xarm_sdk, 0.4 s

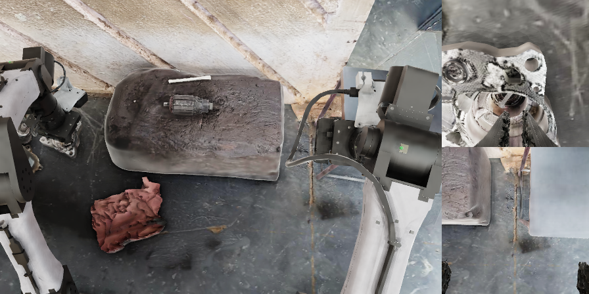R 271 -270 318, 48 2 -88, -1 -100 -2, 94. L 373 315 43, -2 0 -100, -27 -96 1, 12. Camera -55 -81 963, 42 3 -91, 7 -100 0
right.set_servo_cartesian([271.3, -269.9, 318.4, -178.7, -28.9, -1.0])
right.set_gripper_position(850)
left.set_servo_cartesian([372.6, 314.6, 43.0, 179.4, 1.2, -15.4])
left.set_gripper_position(111)

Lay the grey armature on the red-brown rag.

right.set_servo_cartesian([271.3, -269.9, 318.5, -178.7, -28.9, -1.0])
left.set_servo_cartesian([375.8, 313.4, 137.9, 181.4, -2.4, -15.5])
left.set_gripper_position(206)
